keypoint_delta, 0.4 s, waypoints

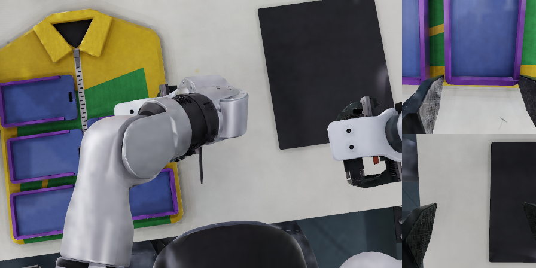R 203 916 118, -42 91 -6, -14 0 99, 81. L -58 942 150, -34 94 -7, -17 1 99, 66. Camera 987, 0 99 15, 100 0 0

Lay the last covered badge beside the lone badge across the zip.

R499500500501500496501500505 L502508498503500489497500511
